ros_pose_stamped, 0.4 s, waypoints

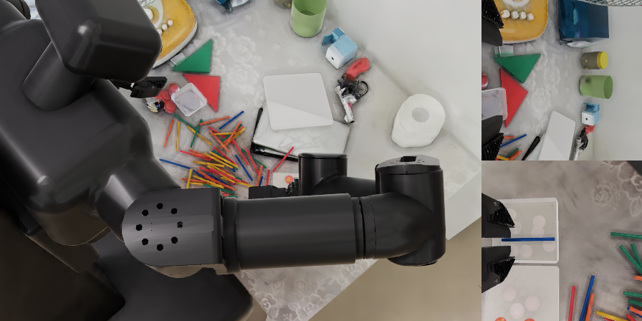R 279 -254 25, 0 0 -100, 68 73 0, 10. L 265 215 138, 80 -15 -58, -16 -99 3, 82. Camera -55 -411 1307, 24 27 -93, 74 -67 0
right_pose: {position: {x: 0.2786, y: -0.2536, z: 0.0247}, orientation: {x: 0.367, y: 0.930, z: 0.002, w: 0.002}}
right_gripper: {position: 0.0101}
left_pose: {position: {x: 0.2648, y: 0.2148, z: 0.1375}, orientation: {x: 0.887, y: -0.065, z: 0.454, w: 0.051}}
left_gripper: {position: 0.0824}

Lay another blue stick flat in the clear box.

right_pose: {position: {x: 0.2619, y: -0.2356, z: 0.0638}, orientation: {x: 0.411, y: 0.911, z: 0.001, w: -0.001}}
right_gripper: {position: 0.0090}
